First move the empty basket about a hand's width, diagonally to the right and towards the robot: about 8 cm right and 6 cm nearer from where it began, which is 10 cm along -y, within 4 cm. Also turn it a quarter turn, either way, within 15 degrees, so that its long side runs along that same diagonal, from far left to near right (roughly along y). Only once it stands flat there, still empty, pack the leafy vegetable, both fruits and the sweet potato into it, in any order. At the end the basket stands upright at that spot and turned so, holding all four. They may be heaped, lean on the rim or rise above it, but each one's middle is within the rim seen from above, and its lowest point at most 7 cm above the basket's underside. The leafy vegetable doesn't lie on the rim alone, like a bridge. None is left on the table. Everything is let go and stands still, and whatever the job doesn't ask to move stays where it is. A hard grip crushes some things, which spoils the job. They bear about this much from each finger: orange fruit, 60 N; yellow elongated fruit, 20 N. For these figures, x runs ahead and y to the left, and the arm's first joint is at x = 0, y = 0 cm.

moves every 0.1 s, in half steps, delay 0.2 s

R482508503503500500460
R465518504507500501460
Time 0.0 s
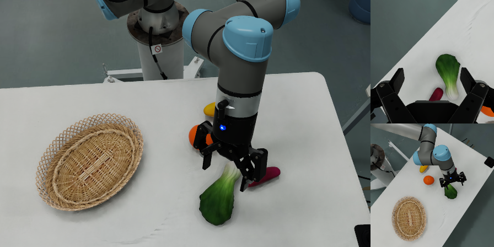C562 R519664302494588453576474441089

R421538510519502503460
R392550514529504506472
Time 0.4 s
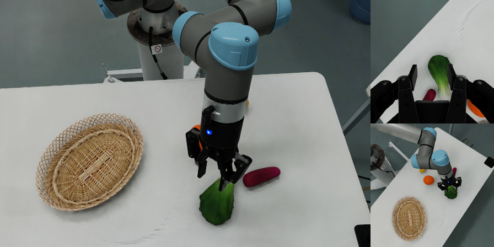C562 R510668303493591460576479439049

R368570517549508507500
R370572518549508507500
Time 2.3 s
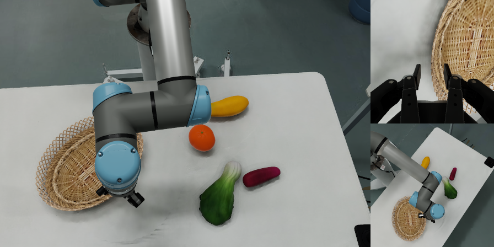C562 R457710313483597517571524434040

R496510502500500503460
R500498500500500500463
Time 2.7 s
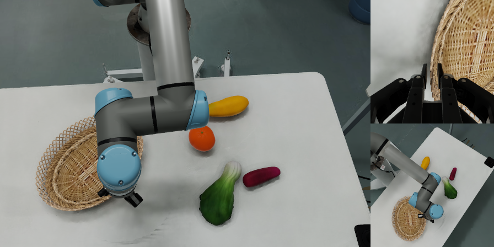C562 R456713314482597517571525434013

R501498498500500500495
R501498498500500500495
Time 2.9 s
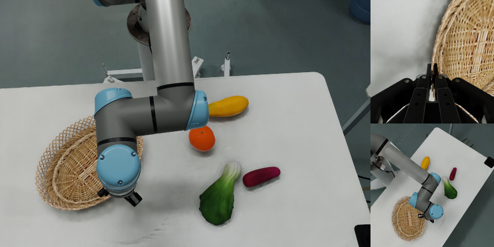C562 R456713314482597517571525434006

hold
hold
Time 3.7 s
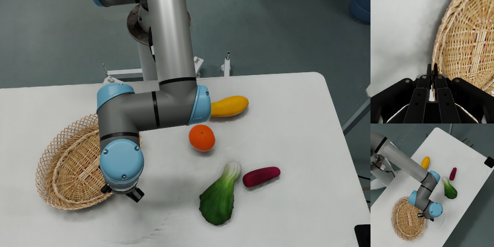C562 R457711316481597515577525441006

R487484591499418502495
R474490596500416500495
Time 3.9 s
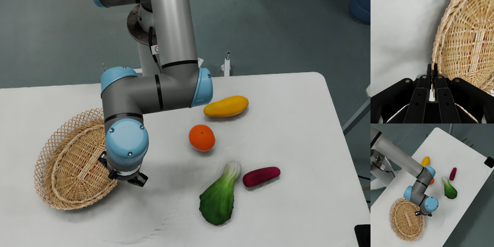C562 R457710323478597510588524459005

R467490598500418500495
R453494596500418500495
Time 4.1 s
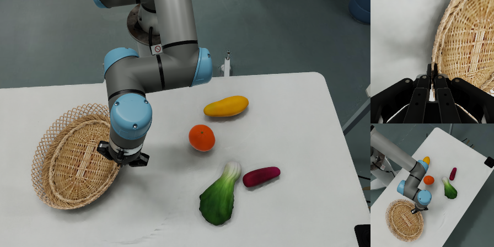C562 R455708334476597503597524490005

R443498596497418500495
R428502591500416500495
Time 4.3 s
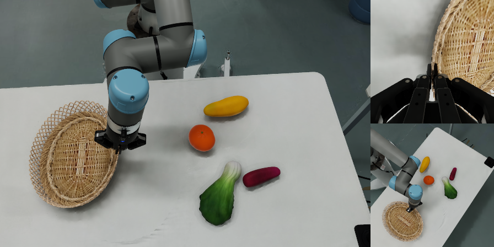C562 R452708343476597497596524516005

R424506590500416500495
R420510576500424500495
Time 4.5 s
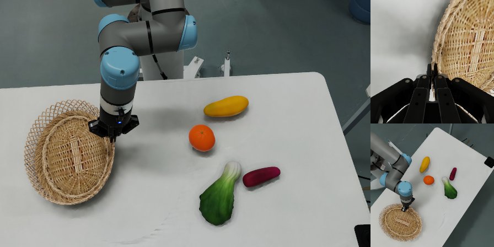C562 R446708352478597490588524541005

R422514568498432499495
R441516542500452500495
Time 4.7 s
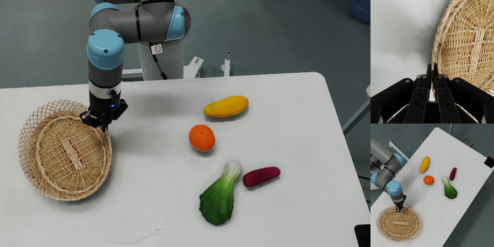C562 R438709360482597485574524562005

R461518527500468500495
R485512511500488500529
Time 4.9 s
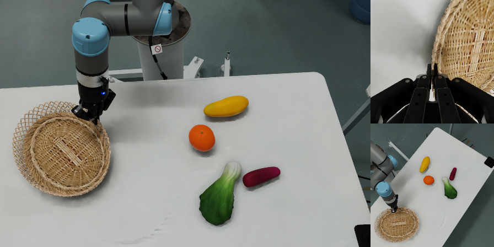C562 R432711365485597481562524575005

R494508508500496500529
R500502503500500500528
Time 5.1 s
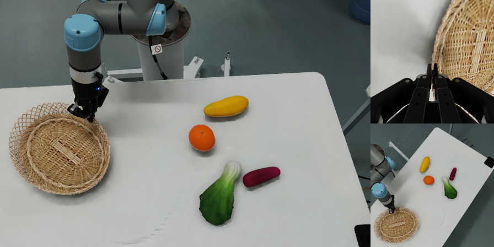C562 R430712365486597481558524578006

R499500502500500500514
hold
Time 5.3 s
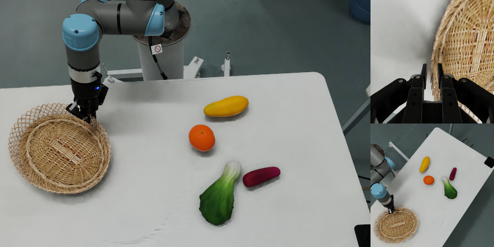C562 R430712366486597480558524578027

hold
hold
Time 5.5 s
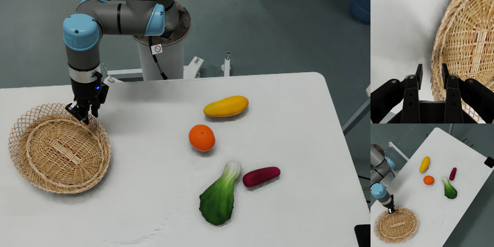C562 R430712366486597481558524578034

hold
R502480504
R506458508
R551442514498518499500
R592444518498538496500
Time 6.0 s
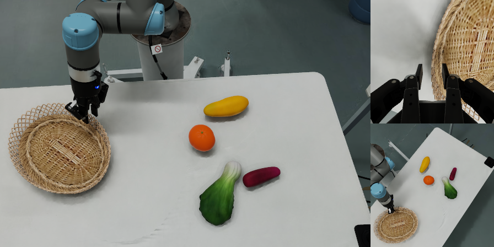C562 R430711367486597481558524578034

R632458520499564492540
R642474520499578489540
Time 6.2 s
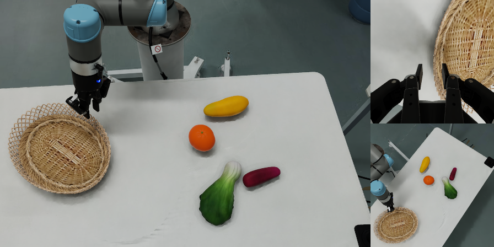C562 R435705368485597481563524574034

R648484517497592487540
R645486514497596487534
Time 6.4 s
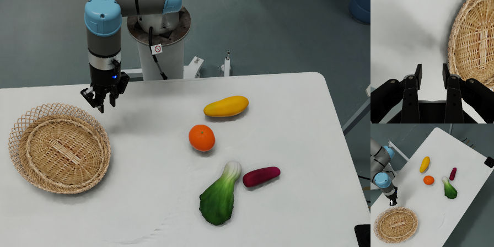C562 R451701370485598486582521553051

R637488514497600487519
R637490514499598486507
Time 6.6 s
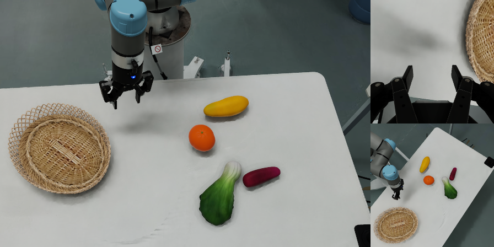C562 R461700371484598488592519533071

R635494514499600486500
R635496514499598486500
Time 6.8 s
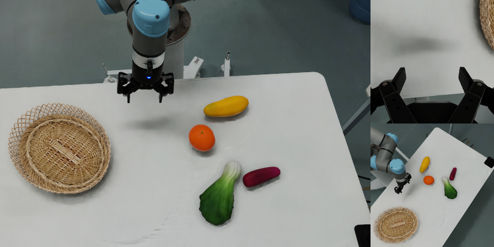C562 R476699373486599493599514494084

R638498516497600487500
R643498516497598487500
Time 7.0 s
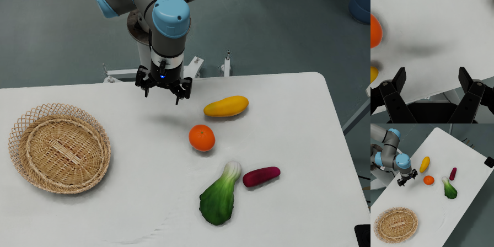C562 R486699374488599496595510471084

R649504516497592487500
R652510515499588489500
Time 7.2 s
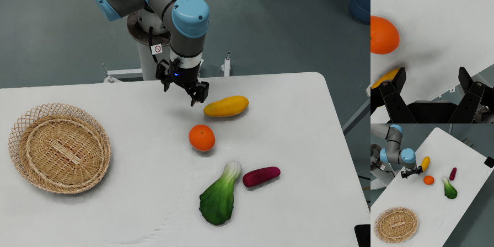C562 R502698376493600499576505436084

R639524515501568490500
R625532513499552492500
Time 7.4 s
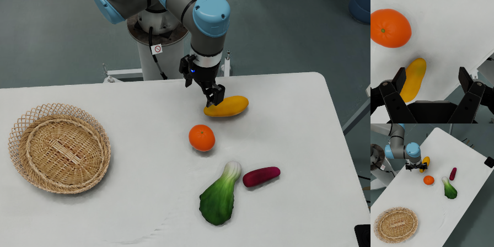C562 R516699377496600500555502417084

R579538509498526496500
R546536505500512500500
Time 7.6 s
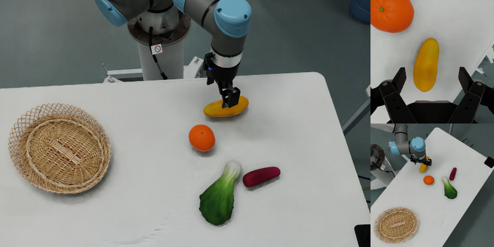C562 R525701378499600500542501409084

R512524502
R504512501
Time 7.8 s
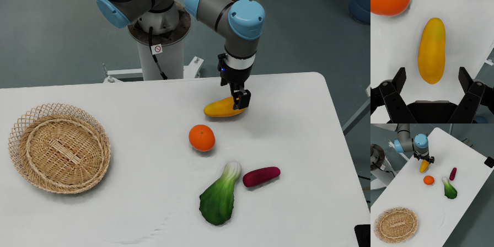C562 R532705379500600500534500406084

hold
hold
